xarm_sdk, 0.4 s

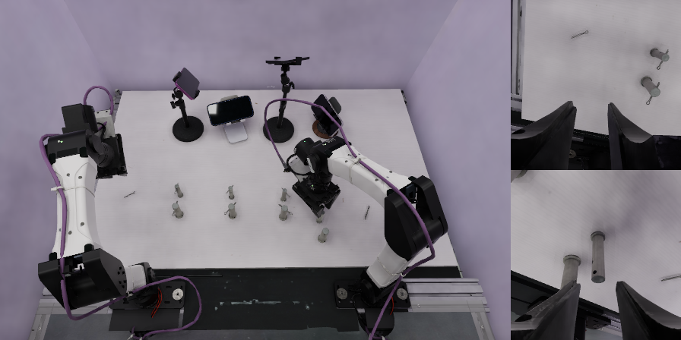R 225 -180 80, 0 0 -100, 66 -75 0, 34. L 266 372 222, 49 10 -87, 21 -98 0, 30. Camera -183 13 960, 52 0 -85, 0 -100 0
right.set_servo_cartesian([224.6, -179.6, 80.0, 179.8, 0.0, 41.0])
right.set_gripper_position(337)
left.set_servo_cartesian([266.1, 371.5, 221.9, -179.9, -29.8, 11.9])
left.set_gripper_position(297)

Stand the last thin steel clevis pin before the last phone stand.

right.set_servo_cartesian([225.5, -178.9, 58.6, 180.2, 0.8, 41.5])
right.set_gripper_position(350)
left.set_servo_cartesian([266.1, 371.6, 222.0, -179.9, -29.9, 11.9])
